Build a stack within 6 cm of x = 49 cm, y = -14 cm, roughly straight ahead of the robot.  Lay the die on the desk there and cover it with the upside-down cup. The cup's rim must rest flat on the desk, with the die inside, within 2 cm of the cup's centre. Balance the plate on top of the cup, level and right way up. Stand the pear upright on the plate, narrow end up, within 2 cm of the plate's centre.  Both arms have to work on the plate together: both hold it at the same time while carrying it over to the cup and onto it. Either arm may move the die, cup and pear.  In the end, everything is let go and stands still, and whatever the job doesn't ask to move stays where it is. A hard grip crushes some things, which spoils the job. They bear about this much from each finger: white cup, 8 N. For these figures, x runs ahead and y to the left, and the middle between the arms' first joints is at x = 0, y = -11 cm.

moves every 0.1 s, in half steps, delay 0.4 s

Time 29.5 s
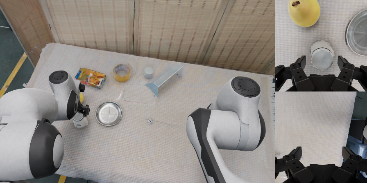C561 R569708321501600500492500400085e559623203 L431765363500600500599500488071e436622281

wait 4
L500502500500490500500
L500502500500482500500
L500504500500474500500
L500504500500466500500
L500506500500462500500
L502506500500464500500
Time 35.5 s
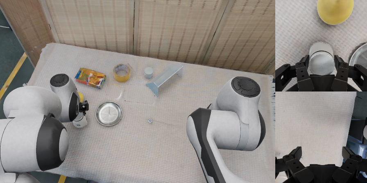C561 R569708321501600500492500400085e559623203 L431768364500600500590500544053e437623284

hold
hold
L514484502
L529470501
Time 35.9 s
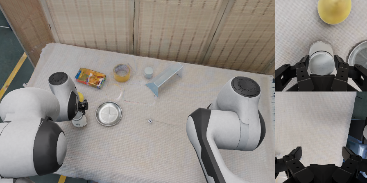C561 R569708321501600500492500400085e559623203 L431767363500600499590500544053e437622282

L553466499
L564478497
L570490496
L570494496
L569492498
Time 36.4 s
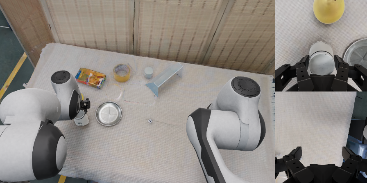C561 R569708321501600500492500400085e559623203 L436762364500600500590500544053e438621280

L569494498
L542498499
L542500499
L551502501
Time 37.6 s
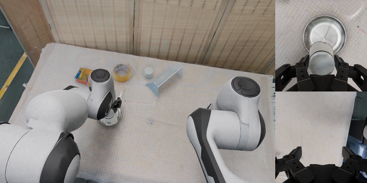C561 R569708321501600500492500400085e559623203 L473760363500600500590500544053e447622279

L563500499
L565502501
L551500501
L553502501
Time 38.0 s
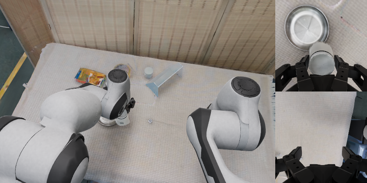C561 R569708321501600500492500400085e559623203 L489760363500600500590500544053e451623281

L557502500
L545502500
L545504500
L541504503
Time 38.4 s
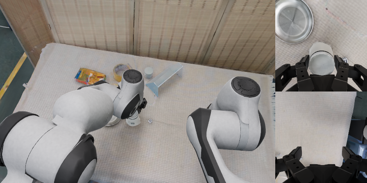C561 R569708321501600500492500400085e559623203 L500761363500600500590500544053e455625283

L557508502
L557512498
L527508502
L515512504
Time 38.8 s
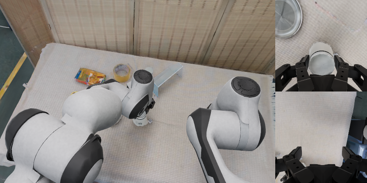C561 R569708321501600500492500400085e559623203 L510761363500600500590500544053e459627285

L516516501
L522518500
L514518500
L500514502
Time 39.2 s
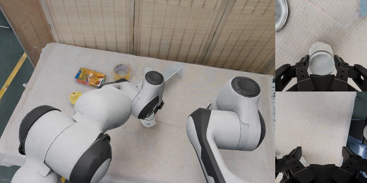C561 R569708321501600500492500400085e559623203 L518763363500600500590500544053e463630288

L496516503
L498516502
L500514500
L500512500
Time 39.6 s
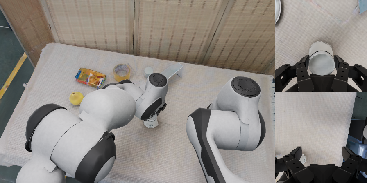C561 R569708321501600500492500400085e559623203 L521767363500600499590501544053e464632290

L500512500
L500508502
hold
hold
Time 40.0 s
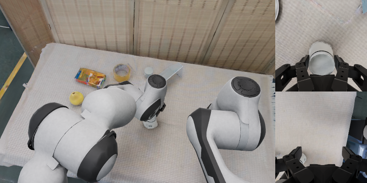C561 R569708321501600500492500400085e559623203 L521769363500600499590501544053e465633291

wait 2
L500500500500500500517
L500500500500500500517
R484514511502490502500 L500498500500500500513
R467526520503480504500 L500494500
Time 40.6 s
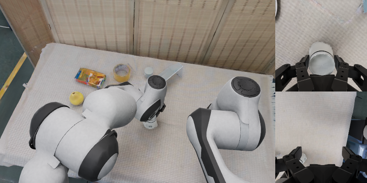C561 R569708321501600500492500400085e559623203 L521770363500600499590500544053e465634291

R450542531503474504500 L500478500
R449544533505472503500 L500462498
R456534530505478503500 L499460496
R458534525505478503500 L480456499500504498500
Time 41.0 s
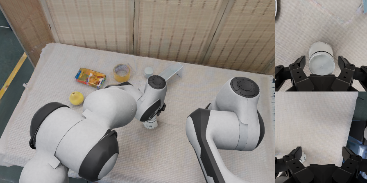C561 R565710323500600502500502400085e559622205 L521770363500600500590500544070e465633291

R454536530503474504500 L460454503499508496500
R454536530503476506500 L452450504499508496500
R458536527503478504460 L445470501499512494460
R462530527505476503460 L443494502499516492460
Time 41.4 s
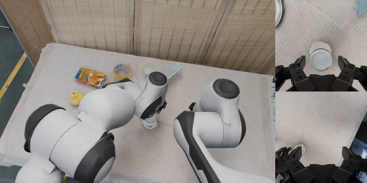C561 R556717329497600504518504402085e562619212 L521763363500600500590500543070e462630288

R454534526505476503460 L428504506500518490460
R473524519503486504460 L454496506501510492468
R475522520503486504461 L464496500501510492478
R466524524503478504470 L458506501501516492487
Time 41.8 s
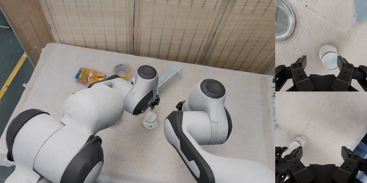C561 R547724334494600506536507407072e563617221 L509757365503600500594497535056e457626284

R450538529503474506479 L428510508500516490500
R451544533503474504488 L424508509500516490500
R455538534505472505500 L440506504500516490500
R458532527503476504500 L452506504501514492500
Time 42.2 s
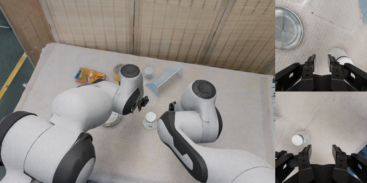C561 R541730338491599507548511413035e563616229 L499758367508600500597492525024e452625283

R454534528503478506500 L446508505501514492500
R455538532505474503500 L448506507503514491500
R456536530505476505500 L454506504501512492500
R456538528503476504500 L454508504501512492500
